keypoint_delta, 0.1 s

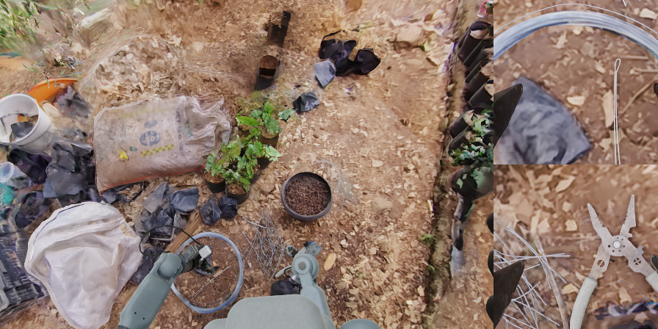R 217 1397 293, 9 94 33, 77 14 -62, 101. L -174 1419 288, 46 85 27, 60 -7 -80, 101. Camera 1529, -1 88 48, 100 2 0

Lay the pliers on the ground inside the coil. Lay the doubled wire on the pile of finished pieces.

R498503499505500496498499501 L500502499498501502503501495
